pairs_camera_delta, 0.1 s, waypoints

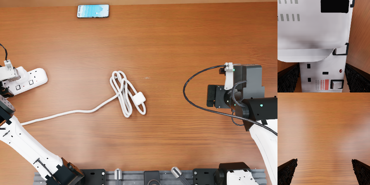R 278 0 746, 5 -17 98, 100 2 -5, 88. L -523 -21 924, 19 28 94, 41 85 -33, 69. Camera 873, -2 -33 -94

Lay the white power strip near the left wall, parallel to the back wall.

R: position x=+0 y=+0 z=+0 rotation rx=+0.2 ry=+0.2 rz=+0.0 grip=+1 | L: rotation rx=+0.1 ry=-0.7 rz=-0.4 grip=-36
